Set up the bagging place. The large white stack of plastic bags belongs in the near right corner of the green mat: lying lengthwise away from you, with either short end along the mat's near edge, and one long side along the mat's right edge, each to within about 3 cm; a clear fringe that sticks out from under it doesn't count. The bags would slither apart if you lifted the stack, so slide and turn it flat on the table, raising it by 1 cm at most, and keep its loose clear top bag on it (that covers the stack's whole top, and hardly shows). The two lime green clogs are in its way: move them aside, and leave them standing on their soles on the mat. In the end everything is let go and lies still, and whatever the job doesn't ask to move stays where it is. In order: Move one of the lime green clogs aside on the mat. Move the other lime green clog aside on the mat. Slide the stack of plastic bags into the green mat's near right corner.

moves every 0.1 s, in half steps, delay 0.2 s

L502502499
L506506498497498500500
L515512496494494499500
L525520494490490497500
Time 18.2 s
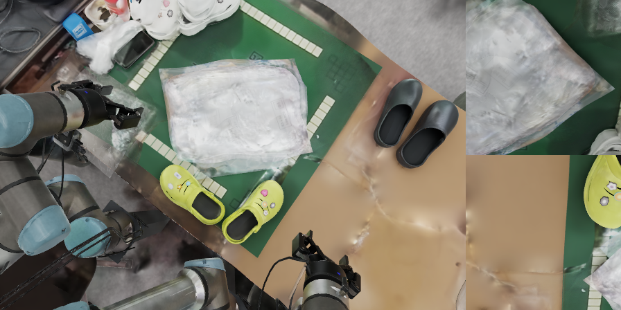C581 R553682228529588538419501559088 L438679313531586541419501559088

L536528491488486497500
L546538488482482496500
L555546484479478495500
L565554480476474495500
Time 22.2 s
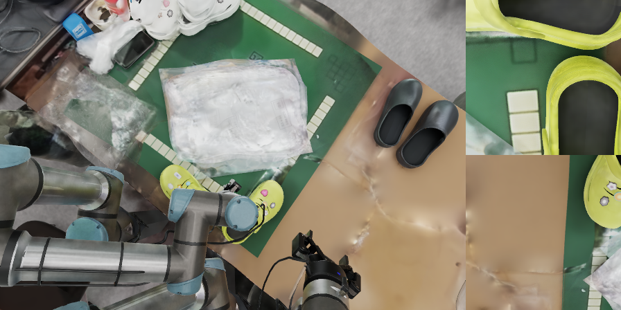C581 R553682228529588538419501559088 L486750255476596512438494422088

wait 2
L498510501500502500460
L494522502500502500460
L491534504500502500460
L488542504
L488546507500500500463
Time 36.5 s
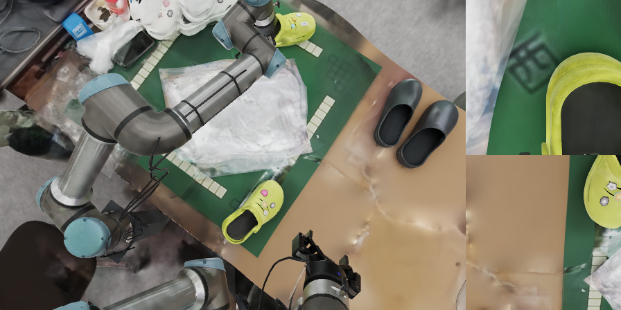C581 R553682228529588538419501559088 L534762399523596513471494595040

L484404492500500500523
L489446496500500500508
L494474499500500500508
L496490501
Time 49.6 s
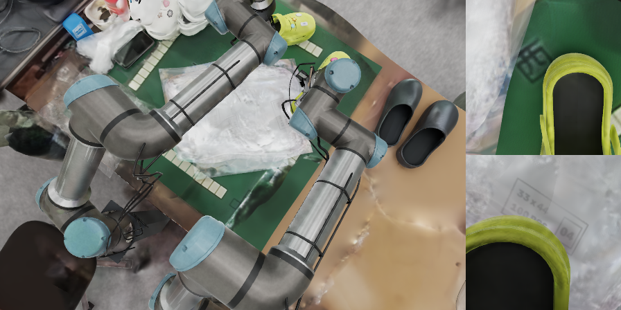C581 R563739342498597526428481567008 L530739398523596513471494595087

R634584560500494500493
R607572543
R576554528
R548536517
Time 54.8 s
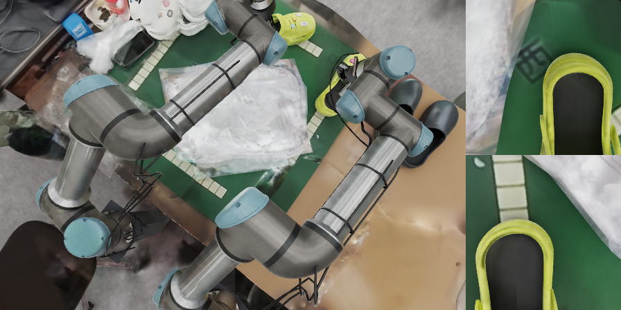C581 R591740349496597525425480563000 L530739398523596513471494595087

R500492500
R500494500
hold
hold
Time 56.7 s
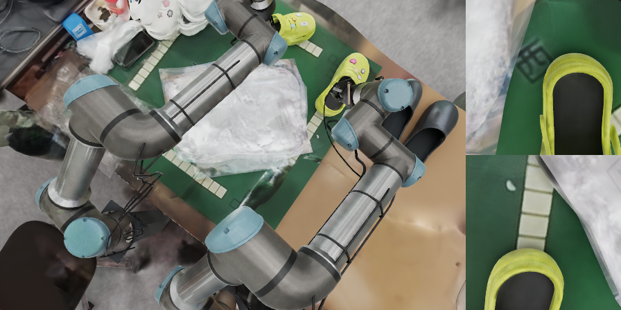C581 R586744334492594532411479540000 L530739398523596513471494595087

R390568345525442484500
R378570342524442482500
R369568343524444482500
R362566348523446481500
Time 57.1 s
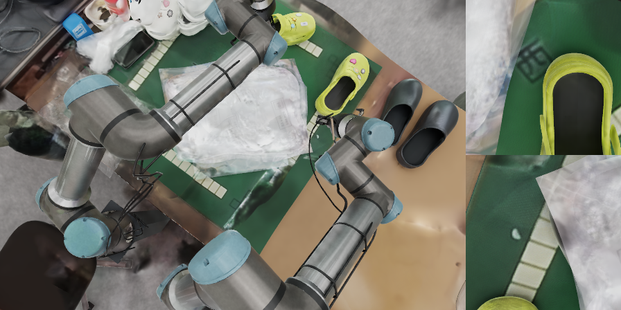C581 R576752317489591539403482515000 L530739398523596513471494595087

R360562355523450481500
R364558367521454482500
R372552381520460483500
R385544399518466484500
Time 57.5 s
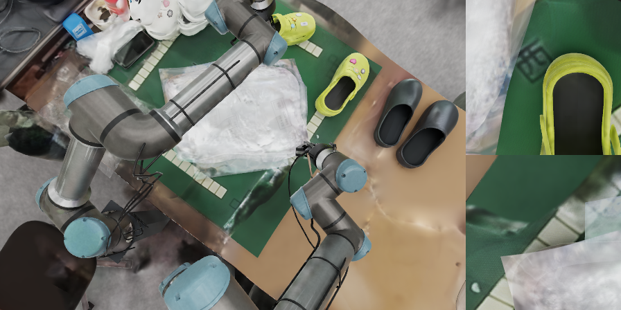C581 R560759299487588545401489491000 L530739398523596513471494595087

R404536417515472486500
R428526439510480490500
R453518460505486494500
R473512477502492496500
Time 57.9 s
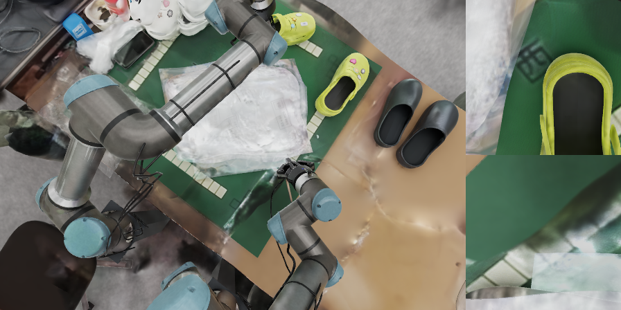C581 R546765286485586550403497476000 L530739398523596513471494595087

R486508488
R492504493
R495504496
R498502497
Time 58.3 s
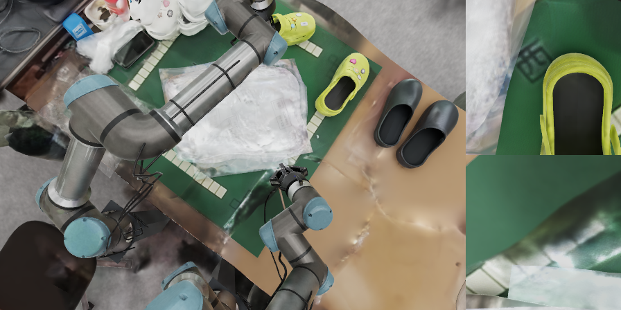C581 R542766283485585551404500472000 L530739398523596513471494595087

hold
hold
hold
hold
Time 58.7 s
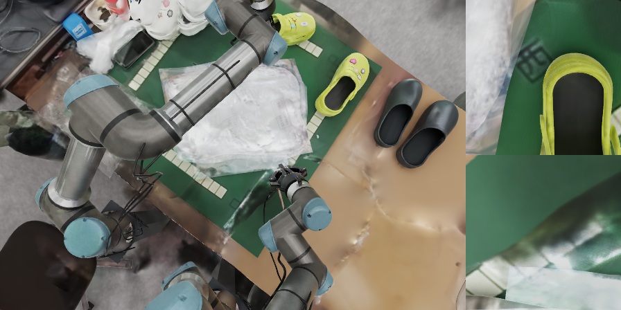C581 R542766282485585550404500471000 L530739398523596513471494595087

L497504500497498500500
L488512501493490500500
L476526501487478502500
L461542501478464504500
L446556501470448507500
L430570500463434510500
L418580496457422512500
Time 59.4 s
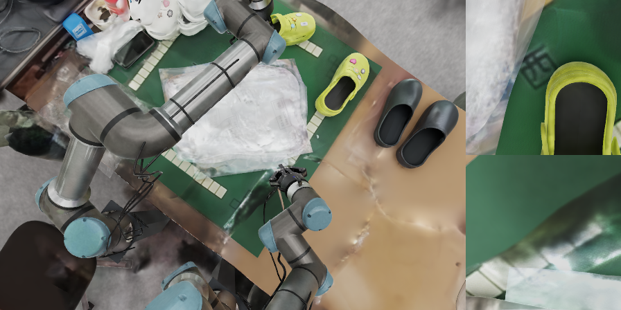C581 R542766282485585550404500471000 L529740398522597511466497594087

L405586493452412516500
L397590489450404520500
L395590486448398524500
L392588483447394527500
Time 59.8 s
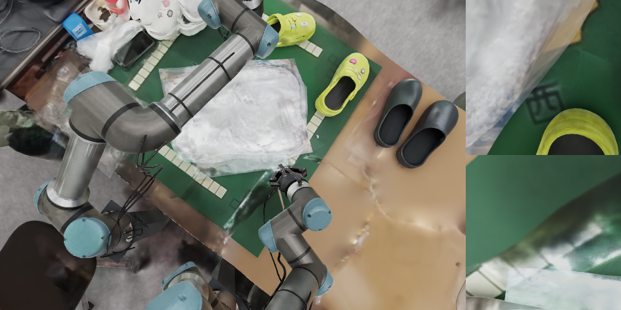C581 R542766282485585550404500471000 L519750397516599499437511577087

L393584480450394530500
L396576477451398531500
L403568477457404532500
L413560477461414531500
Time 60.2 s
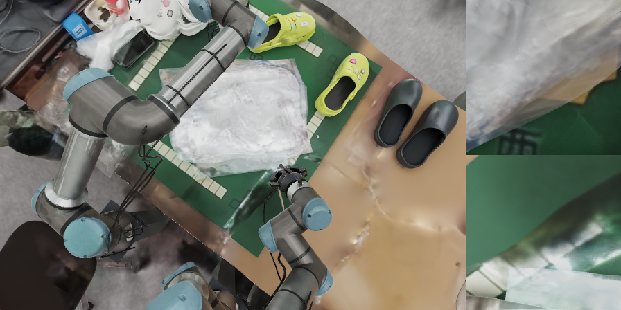C581 R542766282485585550404500472000 L506760395510598483410516541087

L425550479465424531500
L438540484472438526500
L455528486479454518500
L470518493487470512500
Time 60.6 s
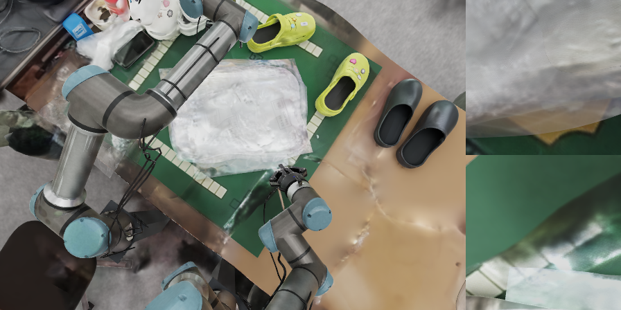C581 R542766282485585550404500472000 L497767393506595471401508507087

L482512496492484506500
L490506497495492504500
L494504499
hold
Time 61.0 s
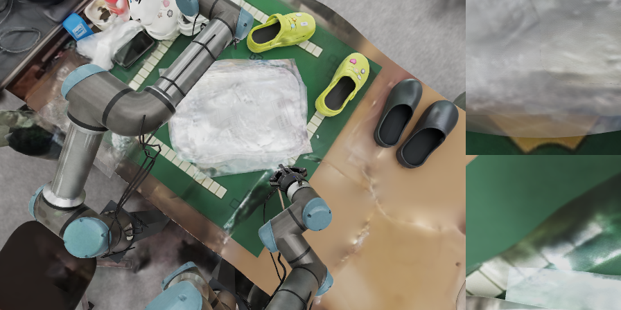C581 R542766282485585550404500472000 L491770391505593464401501488087

hold
hold
hold
hold
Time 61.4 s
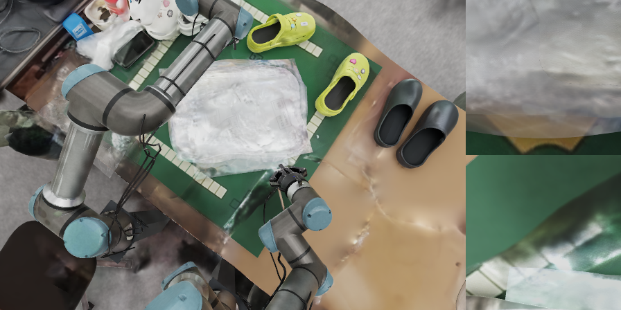C581 R542766282485585550404500472000 L491771391505593463401500487087

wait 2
R500508503 L500508497
R499516506 L501514494497500500500
R499524506 L501522492494500499500
R498530507 L502528489492500499500
R498532507 L500530487492500499500
R496534505 L500530487492500499500
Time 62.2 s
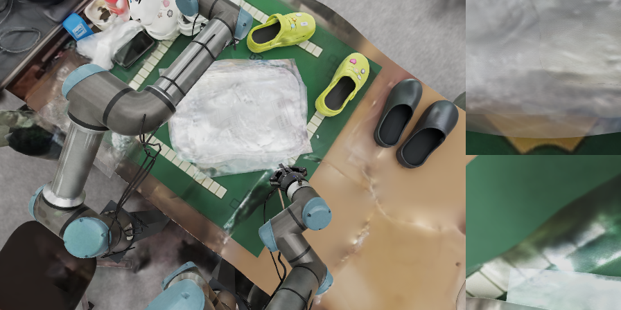C581 R542767283485585551404500472000 L491772391505592462401500486087

R496534505 L502530489492500499500
R496534505 L502530489492500499500
R498534507 L500530487492500499500
R498534507 L502530489492500499500
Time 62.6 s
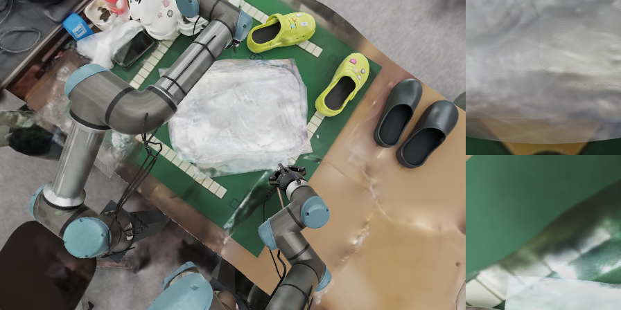C581 R542771284485585551404500472000 L491775389506591459401500486087

R498534507 L500530487492500499500
R498534507 L500530487492500499500
R496534505 L500530487492500499500
R496534505 L500530487492500499500
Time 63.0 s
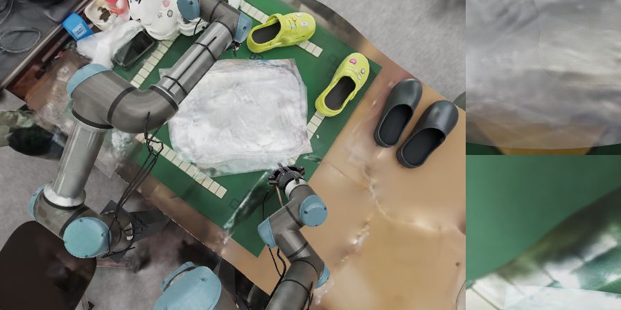C581 R542775285485585551404500472000 L491779388506589456401500486087

R498534504 L502530489492500499500
R498532504 L502530489492500499500
R497526512 L502524486
R496520518 L502518483
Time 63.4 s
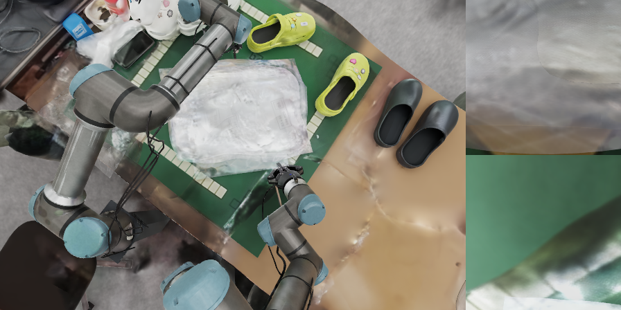C581 R542779285485585551404500472000 L491783386506588452401500486087

R495516524 L503512478
R497510530 L504510475
R495508531 L505506474
R495508534 L505502474
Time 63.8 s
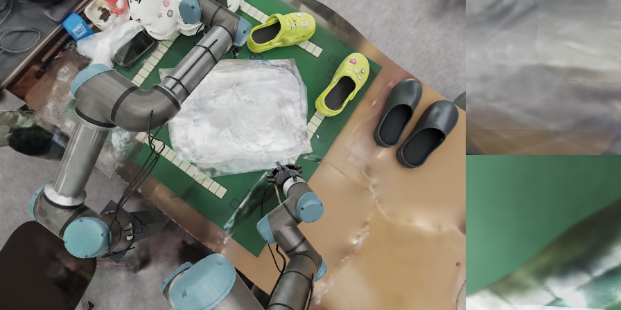C581 R541782287485585550404500472000 L491786385507587450401500486087

R495506534 L505502474
R495506534 L505502474
R497504527 L506500478
R501504512 L504498475
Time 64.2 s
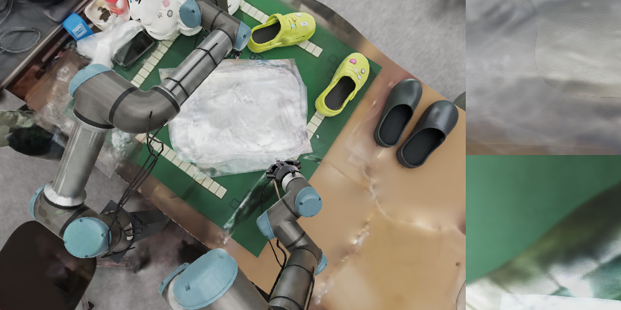C581 R541782290485585550404500472000 L492787382507586450401500486087

R504502499500498500500 L503498473502498499500
R508502487 L502498469
R510502480 L502498466
R509502476500496500500 L501498464500496500500
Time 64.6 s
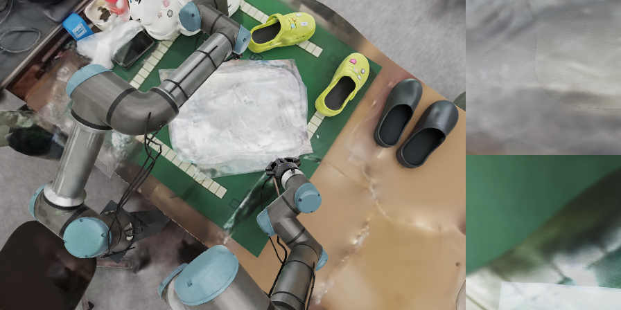C581 R541783293485585550404500472000 L492787380507587451401500486088

R508500477 L501498467
R509498476 L499500466
R509498476 L499500466500496500500
R512498476500496500500 L501498464
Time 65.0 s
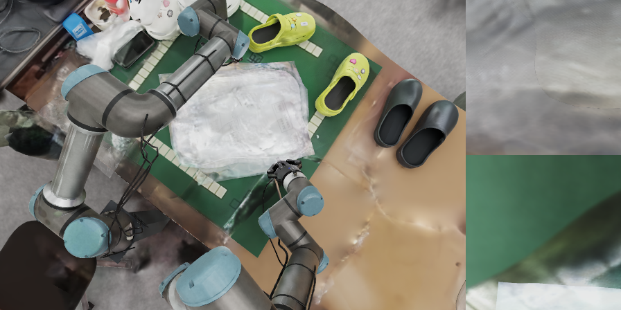C581 R542783290484585550405500470000 L492787376508587451401500484088

R512498476 L500498463500496500500
R512498476 L500498463
R511498477500496500500 L499498466500496500500
R511498477 L499500466
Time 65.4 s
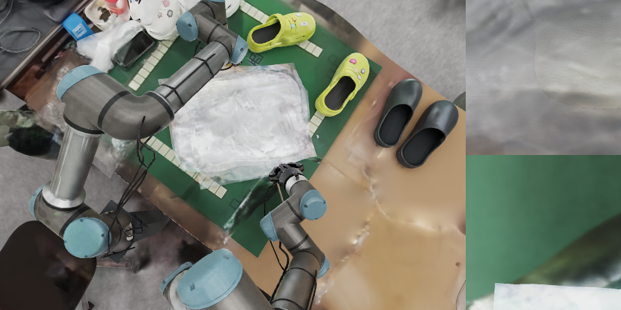C581 R543783288484585550405500469000 L492787372509587451402500483088

R511498477500496500500 L501500464500494500500
R512500476 L501498464
R512500476500496500500 L501498464
R512500476500496500500 L500498463498494501500
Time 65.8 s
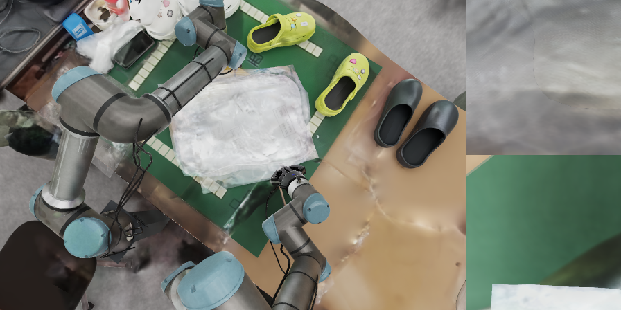C581 R545783285483585550405500468000 L491787368510587451402500481088

R512498479 L499500466
R512498479500494500500 L499498466
R515498479 L499498466500496500500
R515498479 L499498466500494500500
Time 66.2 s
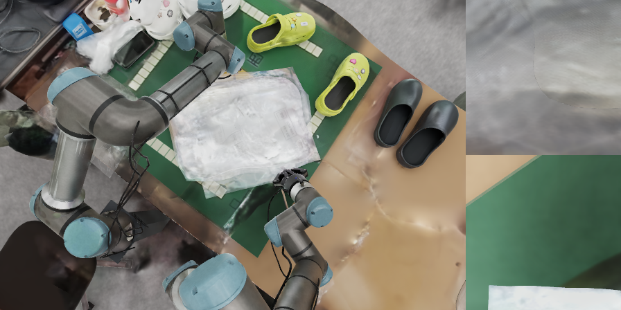C581 R546783283482585550406500466000 L491787365510587451402500479088

R516498478501494502500 L500498463
R516498478 L500498463500494500500
R514498482 L499498466
R514498482500496500500 L499498466500494500500
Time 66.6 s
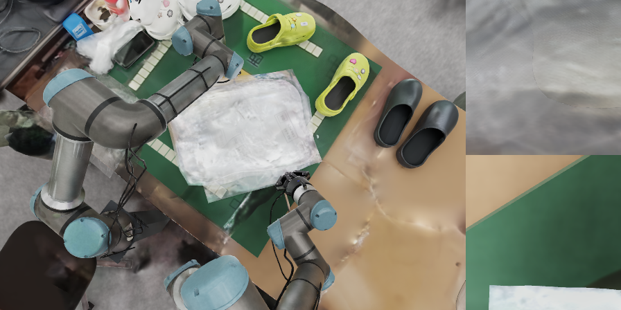C581 R548783280481585549407500464000 L491787361511587452403500476088

R515498484500494500500 L499498466
R517498482 L499498466500494500500
R520498483500494500500 L500498463500494500500
R520498483 L500498463500494500500
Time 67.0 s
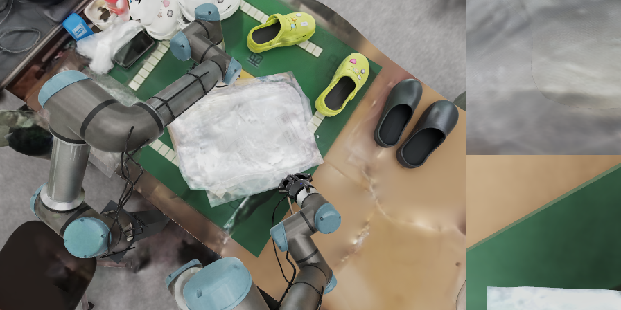C581 R550783278480585549407500462000 L491787357513587452403500474088

R518498484502494499500 L499498466500494500500
R519496486 L499500466500494500500
R519496486502494499500 L499498466500492500500
R520496487500494500500 L498500464500492500500
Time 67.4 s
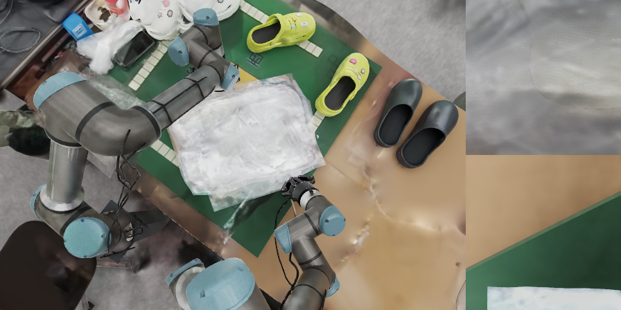C581 R552784275479585548408500460000 L490787353514587452404500471088

R520496487500494500500 L498500464500492500500
R520498487500494500500 L498500464500492500500
R519498488500494500500 L498500467500494500500
R519498488500494500500 L498500467500494500500
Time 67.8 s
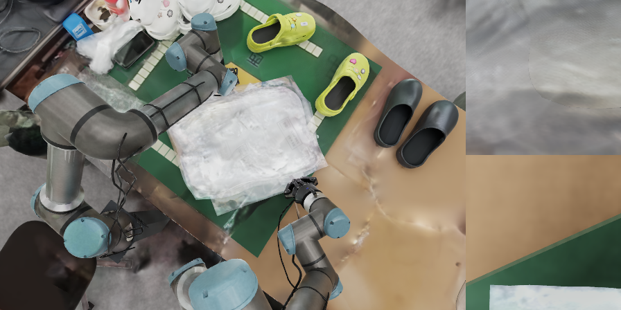C581 R554783274478585548409500458000 L490786350515587453405500469088

R520498490500492500500 L497498465500492500500
R522500489500492500500 L498498464500492500500
R522500489500492500500 L497498462500492500500
R523500491500492500500 L497498462500492500500
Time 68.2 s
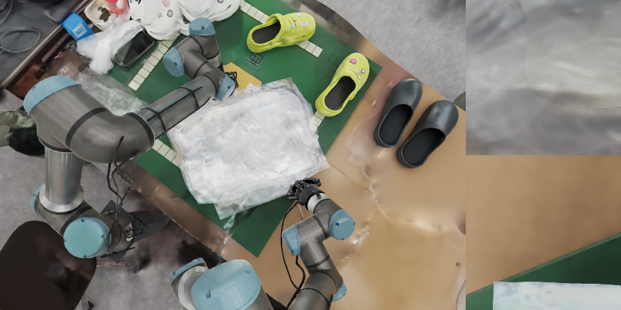C581 R556783272476585548410500456000 L490787346517587454406500465088

R520500490500494500500 L498498467500492500500
R520500493500494500500 L498498467499492498500
R521500495500492500500 L498498467499490498500
R521500495500492500500 L498498464500490500500
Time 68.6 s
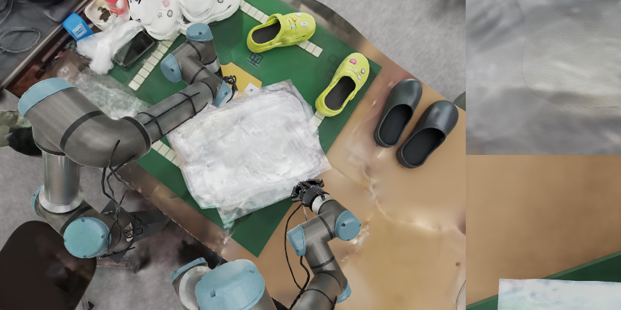C581 R559783271475585547412500453000 L489787343518587454407500462088

R524500495500492500500 L497500462500490500500
R524502495500492500500 L497500462500490500500
R522502496500492500500 L497500465500492500500
R522502496500492500500 L497498465500490500500
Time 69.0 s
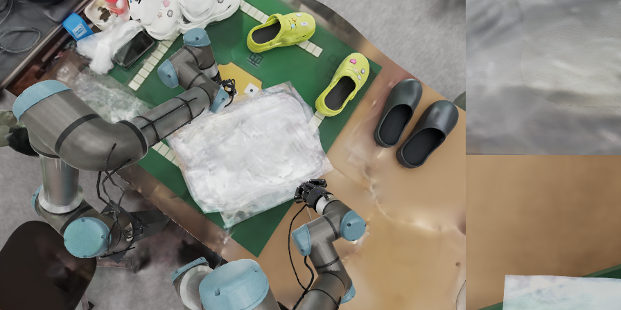C581 R561783271474585546413500450000 L489787339521587455409500458088

R522502499500492500500 L497498465500490500500
R522500499498490501500 L497498465500490500500
R523500501498490501500 L495500464500490500500
R523500501498490501500 L497500462500488500500
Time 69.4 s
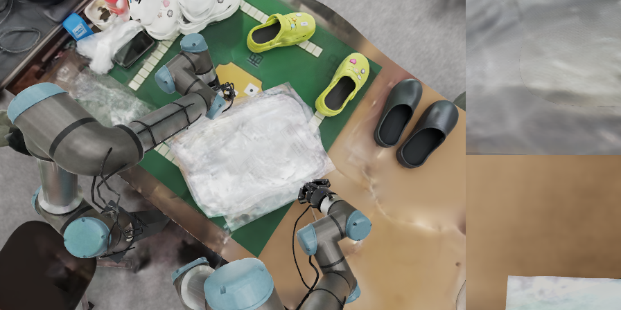C581 R564783270472585545415500447000 L488786335523587456411500454088

R521500502500492500500 L497500465500490500500
R521502502500492500500 L497500465500490500500
R521502505500490500500 L497498465500490500500
R521502505500490500500 L497498465499488498500
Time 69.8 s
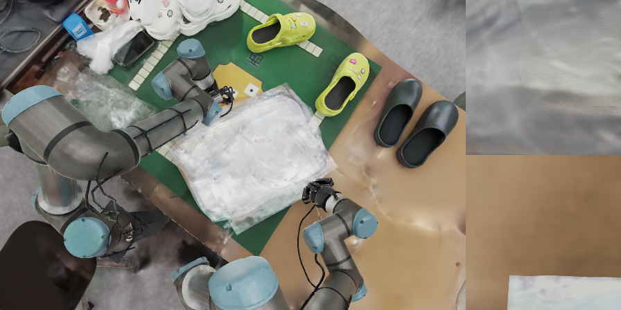C581 R567783271471585544417500444000 L488787332524587457413500451088

R520502507500490500500 L497498465499488498500
R519502506500490500500 L498498467497488500500
R518502507500492500500 L496500468498490501500
R516500505500492500500 L497500472498492501500
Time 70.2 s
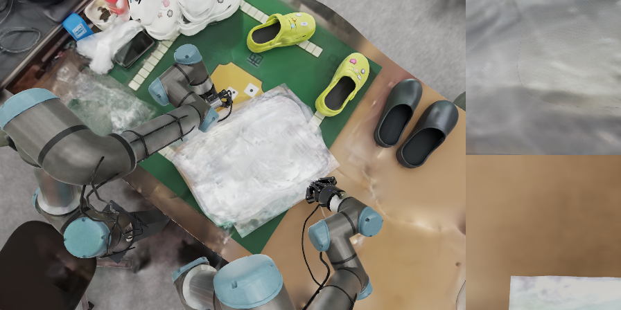C581 R570783271469585543419500441000 L487786328527587458416500446088

R514500505498494501500 L498500474500492500500
R512500506498494501500 L498500477500492500500
R509502506498494501500 L499500478500494500500
R509502506500494500500 L497498480500494500500
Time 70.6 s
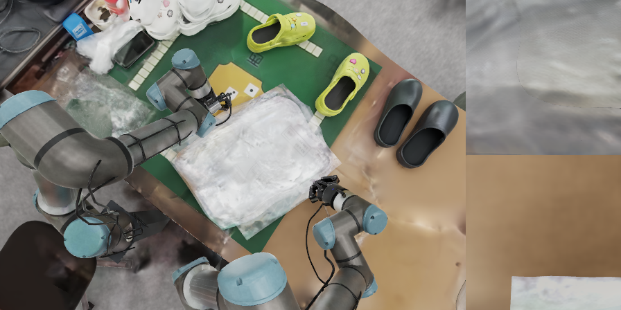C581 R572783272468585542421500438000 L487786325528587459418500442088

R508502507500494500500 L498498481
R506502505 L500498483500494500500
R505502506500494500500 L500498483
R505502506 L499498486
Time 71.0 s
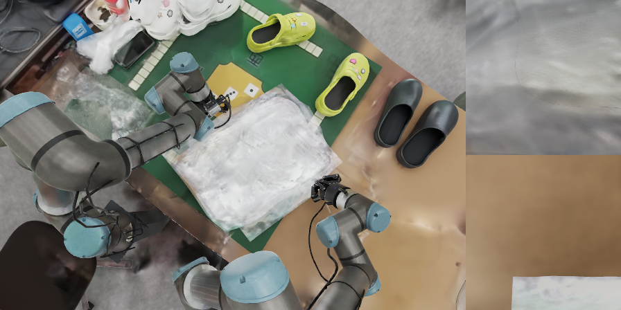C581 R573783272467585541422500437000 L486787323529587460420500440088

R504502505 L499498486500496500500
R504502505 L499498486
R504502505498496501500 L500498487
R504500505 L500498487500496500500
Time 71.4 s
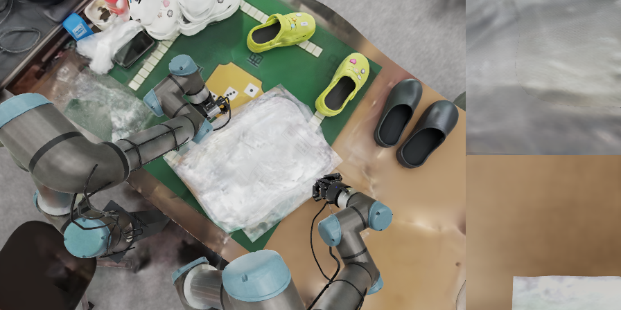C581 R574783273466585541424501435000 L486787322530587461421499439088

R504500505 L500498487
R502500503501496502500 L500498487
R502502503 L500498487500496500500
R502502503 L499498488
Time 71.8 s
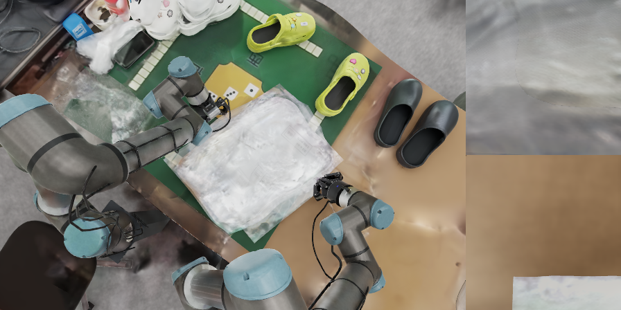C581 R575783273466585540424500435000 L486787321530587461422499438088

R504502505500496500500 L499500488
R502502503 L499500488499496498500
L500500490
L501500492
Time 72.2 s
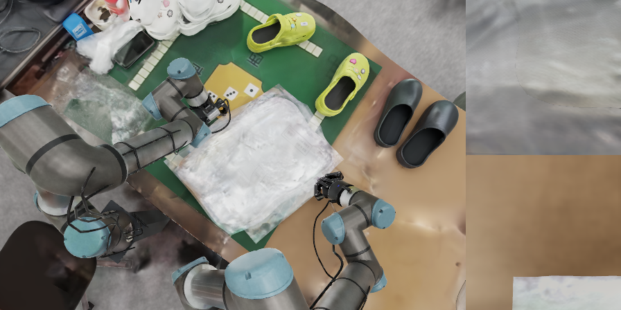C581 R575783274465585540425500434000 L486786320531587462423499436088

L501498494
L501498494
L501498494
L500498497
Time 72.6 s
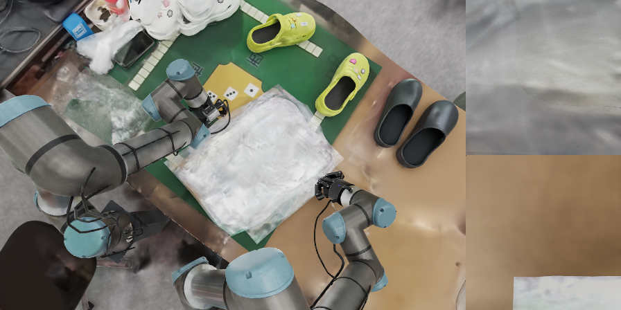C581 R576783274465585539426500433000 L486787319532587462424499435088

L500498497
L500498497
R501500504501496502500 L496498485500496500500
R504500509501492502500 L494498475500492500500
R507500512501488502500 L490498463500488500500
R508500514500488500500 L489498458500486500500
R506500515498486501500 L489498456500484500500
R506502515498486501500 L488498454502484499500
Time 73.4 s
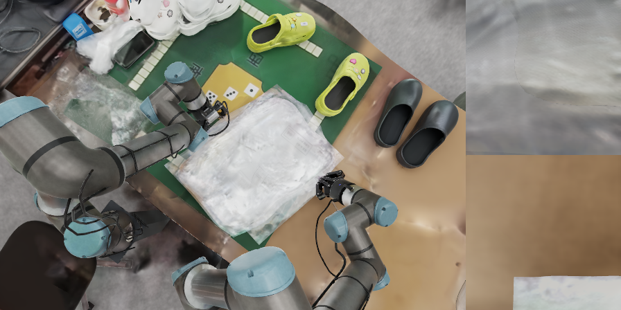C581 R577783275464585539427501431000 L485787317533587463426499433088

R506502515498484501500 L490498453502482499500
R505502514498486501500 L488498454500484500500
R504502515500486500500 L489498456500484500500
R502502513500488500500 L492498459500486500500
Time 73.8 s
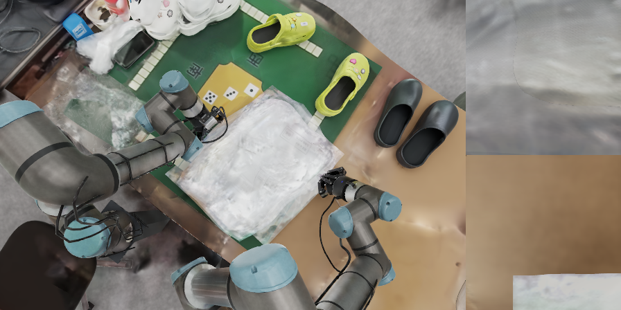C581 R578783276462585536431500427000 L484787312536587465431500428088

R501502512501488502500 L491498462500486500500
R501502512501490502500 L494498465500488500500
R500502510500490503500 L493498468500490500500
R499502508498490501500 L496498471500490500500
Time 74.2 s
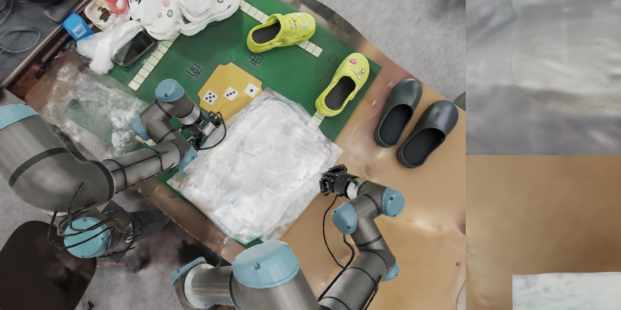C581 R579783278461585535435501424000 L483787308537587467435499424088

R498502507498492501500 L497498475500492500500
R498504507498492501500 L498498477500494500500
R496504505500494500500 L497498480500494500500
R496504505 L497498480
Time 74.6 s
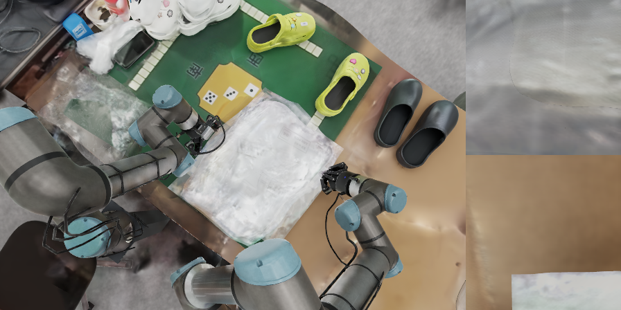C581 R579783279459585533438500422000 L482787304539587469439499421088

R496504505500494500500 L498498481502494499500
R496502505 L497498482
R496502505 L498498484
R495502504 L498498484500496500500
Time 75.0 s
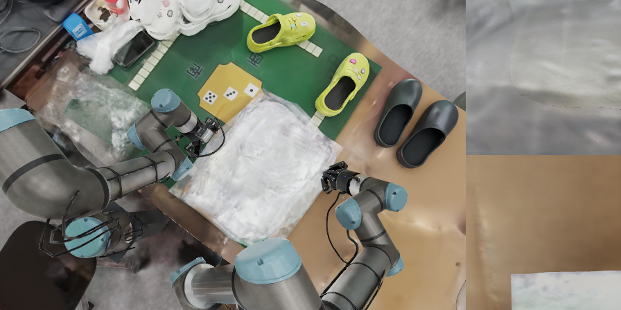C581 R580783279459585532439501420000 L481786302539587470441499420088

R495502504500496503500 L499498486
R495504504 L498498487
R495504504 L499498488500496500500
R495504504 L499500488
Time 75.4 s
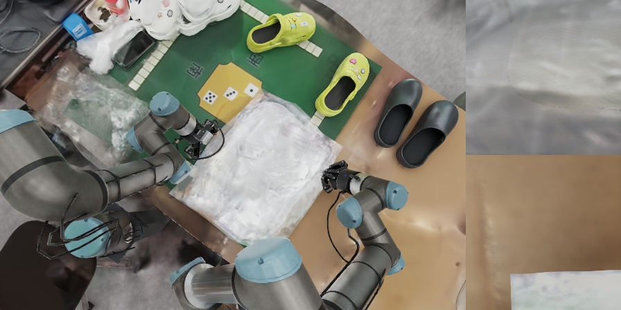C581 R580783280458585532441501419000 L481786300540587471442500418088

R495502504498496501500 L499500488
R495502504 L499500488
R495502504 L499498488500498500500
R495504504 L499498488
